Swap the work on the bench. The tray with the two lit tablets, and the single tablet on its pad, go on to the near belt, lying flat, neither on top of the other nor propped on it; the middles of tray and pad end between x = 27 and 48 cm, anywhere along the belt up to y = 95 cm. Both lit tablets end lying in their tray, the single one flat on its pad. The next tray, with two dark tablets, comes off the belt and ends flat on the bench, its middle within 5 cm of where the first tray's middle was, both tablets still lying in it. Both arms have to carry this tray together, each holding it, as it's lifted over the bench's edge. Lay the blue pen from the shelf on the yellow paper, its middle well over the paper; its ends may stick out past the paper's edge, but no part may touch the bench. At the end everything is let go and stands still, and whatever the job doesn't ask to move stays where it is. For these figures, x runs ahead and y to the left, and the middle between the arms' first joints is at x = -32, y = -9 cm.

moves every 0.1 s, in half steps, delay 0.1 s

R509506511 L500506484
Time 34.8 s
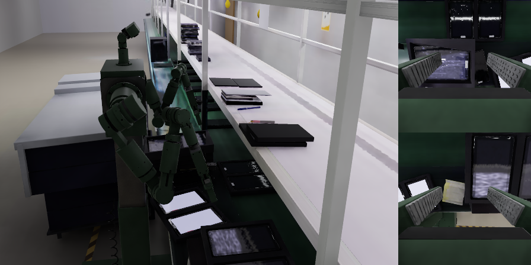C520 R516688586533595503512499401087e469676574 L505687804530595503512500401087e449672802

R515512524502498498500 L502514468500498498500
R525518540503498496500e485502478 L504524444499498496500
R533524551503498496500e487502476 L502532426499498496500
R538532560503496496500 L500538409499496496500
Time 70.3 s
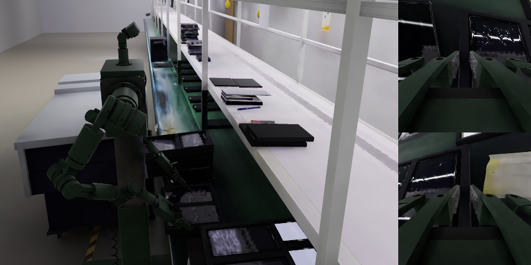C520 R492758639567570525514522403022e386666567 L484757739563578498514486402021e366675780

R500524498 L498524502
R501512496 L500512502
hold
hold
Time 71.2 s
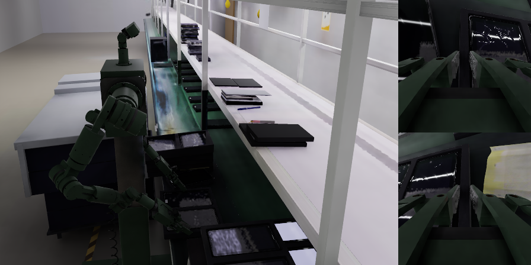C520 R492761639567570525515521403022e387666567 L483760738563578498513486402021e366675781

R500502498500502500514 L498502502502500502512
R500500500500500500506
R500480500 L500482500
R500462500 L500464500
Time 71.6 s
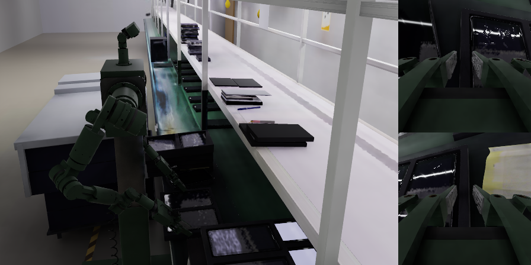C520 R492760638568569525514521403034e387666567 L484759739563578499514487402032e366675780

R509448511498496500500 L489458507499498504500
R519438521496492497500 L480456513499496508500
R538440535495484493509 L466484524500494518521
R552446547493478491509 L455510534499492524521
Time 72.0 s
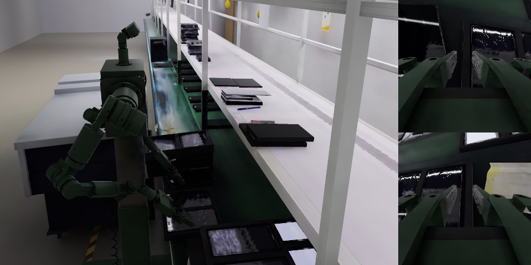C520 R496749641568569526519518404035e388666567 L480752742559581500517488402035e364674780

R565442557491476491512 L450518540498490526528
R574436563489472488508 L443524547500490530516
R575428569494472487507 L441524548500488532518
R571426568494472487500 L443522547500488530510
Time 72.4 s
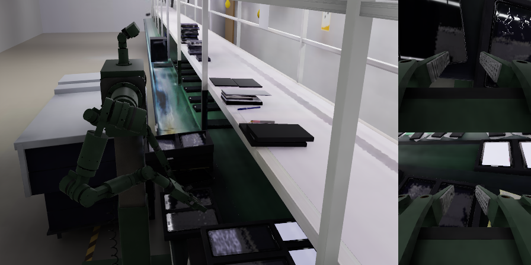C520 R510736654566566535539509408046e403675567 L468756752539592504527492404065e364674778

R563418569496474487500 L445522545500488530507
R557414568498476488500 L448522543500488530500
R549412569500476488500 L464514529499492520500
R543406568504478488500 L477508519498496514500
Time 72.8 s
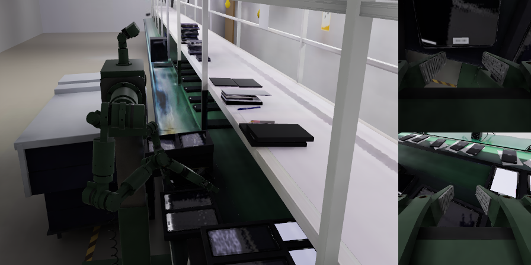C520 R524717670564561547559501419048e426681570 L456761762516598506538500407072e368676776

R533404567505480491500 L486506510499500508500
R527402568507480491500e612496509
R527400568507480491500e621488504
R528402564508482489500
